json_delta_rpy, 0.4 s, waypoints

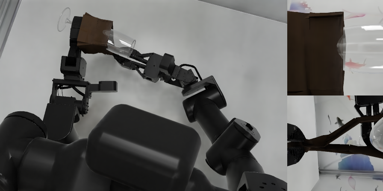R 368 172 144, 13 99 -10, 99 -13 0, 9. L 385 277 314, 98 18 8, 9 -2 -100, 8. Camera 59 -5 1301, 17 5 -98, 27 -96 0

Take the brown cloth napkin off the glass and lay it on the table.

{"right": {"position": {"x": -1.8, "y": -2.1, "z": 0.5}, "rotation": {"roll": 0.0, "pitch": 0.0, "yaw": 0.2}, "grip": 0.00}, "left": {"position": {"x": -0.2, "y": 1.6, "z": -0.7}, "grip": 0.01}}
